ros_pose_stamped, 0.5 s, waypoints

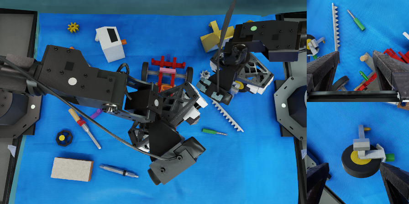R 55 -231 89, -15 -34 -93, 63 70 -35, 62. L -90 -52 217, -16 -59 -79, -56 71 -42, 42. Camera -136 20 657, 23 -1 -97, 1 -100 1
right_pose: {position: {x: 0.0554, y: -0.2312, z: 0.0887}, orientation: {x: -0.343, y: -0.921, z: 0.187, w: 0.012}}
right_gripper: {position: 0.0622}
left_pose: {position: {x: -0.0900, y: -0.0518, z: 0.2168}, orientation: {x: 0.254, y: -0.911, z: 0.280, w: 0.168}}
left_gripper: {position: 0.0417}

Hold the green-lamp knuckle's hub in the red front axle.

right_pose: {position: {x: 0.0577, y: -0.2175, z: 0.0848}, orientation: {x: -0.329, y: -0.921, z: 0.204, w: 0.036}}
right_gripper: {position: 0.0631}
left_pose: {position: {x: -0.1101, y: -0.0543, z: 0.2247}, orientation: {x: 0.276, y: -0.892, z: 0.303, w: 0.192}}
left_gripper: {position: 0.0415}
